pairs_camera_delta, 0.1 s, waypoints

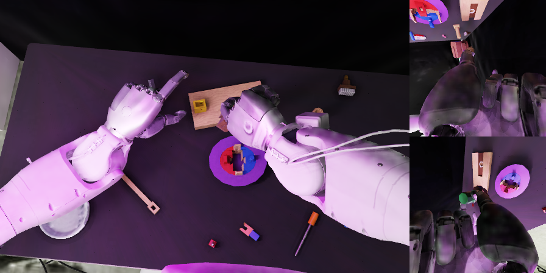R 87 -62 727, 12 -43 89, 81 56 17, 23, tips -45 -80 198, -43 -113 199, -24 -78 97, -4 -79 90, 16 -86 80. L -57 -91 776, 60 -38 70, 8 -85 -53, 79, tips -55 57 197, -55 150 197, -24 82 99, -5 83 92, 16 87 82. Camera 953, 0 -26 -97

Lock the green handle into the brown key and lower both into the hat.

R: position x=-6 y=+12 z=-6 rotation rx=+2.2 ry=+2.0 rz=-7.3 grip=-23 thumb thumb_x=+0 thumb_y=+0 thumb_z=+0 index index_x=+0 index_y=+0 index_z=+0 | L: position x=+0 y=+0 z=+0 rotation rx=+0.1 ry=-0.1 rz=-0.2 grip=+2 thumb thumb_x=+0 thumb_y=+0 thumb_z=+0 index index_x=+0 index_y=+0 index_z=+0 middle middle_x=+0 middle_y=+0 middle_z=+0
